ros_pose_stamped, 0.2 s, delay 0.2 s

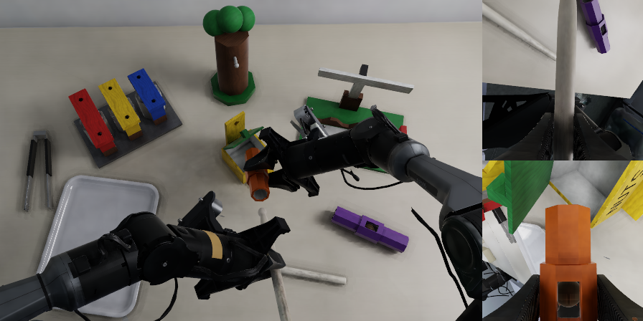R 312 -32 114, 4 78 -63, -37 -58 -73, 38. L 128 -41 206, 6 -64 -76, 43 -67 60, 14. Camera -2 1 856, 41 0 -91, 0 -100 0
right_pose: {position: {x: 0.3123, y: -0.0320, z: 0.1135}, orientation: {x: -0.885, y: 0.175, z: 0.064, w: 0.426}}
right_gripper: {position: 0.0379}
left_pose: {position: {x: 0.1281, y: -0.0415, z: 0.2059}, orientation: {x: 0.913, y: 0.220, z: -0.047, w: 0.341}}
left_gripper: {position: 0.0136}

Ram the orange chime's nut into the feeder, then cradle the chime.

right_pose: {position: {x: 0.3088, y: -0.0271, z: 0.0997}, orientation: {x: -0.878, y: 0.172, z: 0.079, w: 0.440}}
right_gripper: {position: 0.0269}
left_pose: {position: {x: 0.1282, y: -0.0415, z: 0.2057}, orientation: {x: 0.913, y: 0.221, z: -0.047, w: 0.341}}
left_gripper: {position: 0.0000}
